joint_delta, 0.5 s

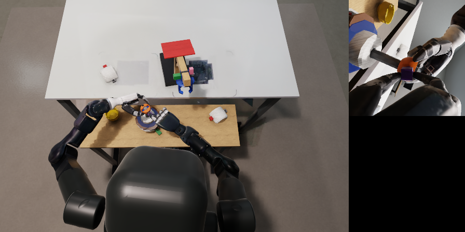R joints -31 -10 50 25 -82 -2 -56, 414 84 99, 58 79 -21, -18 37 91, 15, tips -1 93 167, 6 134 172, -6 102 117, -26 105 118, -44 107 116. L joints -37 41 -31 4 -11 12 -37, 438 110 102, -27 -81 -52, 95 -32 1, 46, tips -6 73 182, -5 140 187, 9 98 122, 27 101 123, 45 104 119. Camera 12 -37 1085, 37 1 -93, 4 -100 0

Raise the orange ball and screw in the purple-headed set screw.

R532518480507556476480485t500499500i500500500r500500500l500500500 L502499498501499493498484t500500500i500501500
